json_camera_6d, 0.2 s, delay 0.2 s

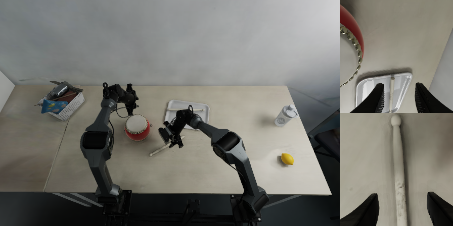R -8 155 1058, -34 65 68, -49 -74 46, 57. L -180 -58 1044, 30 15 94, -8 -98 18, 35. Camera 1022, -1 -55 -84
{"right": {"position": [-0.008, 0.155, 1.058], "rotation": [-0.802, 0.181, -0.570, -0.493, -0.738, 0.460], "gripper": 0.057}, "left": {"position": [-0.180, -0.058, 1.044], "rotation": [-0.951, 0.126, 0.282, -0.077, -0.981, 0.179], "gripper": 0.035}}

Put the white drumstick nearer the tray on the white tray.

{"right": {"position": [-0.010, 0.158, 1.056], "rotation": [-0.787, 0.187, -0.588, -0.516, -0.722, 0.461], "gripper": 0.056}, "left": {"position": [-0.180, -0.059, 1.042], "rotation": [-0.952, 0.113, 0.285, -0.065, -0.983, 0.171], "gripper": 0.036}}
